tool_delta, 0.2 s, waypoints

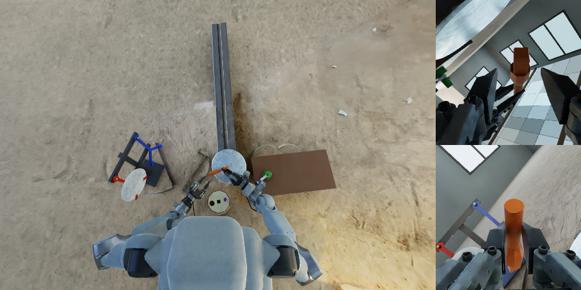R 20 1232 326, -76 -1 64, 45 71 54, 16. L -77 1289 277, 63 4 78, -59 -63 51, 43. Camera 1516, -1 93 36, 100 1 0

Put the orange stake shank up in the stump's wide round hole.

R501500500500500500484 L500503542500499502499
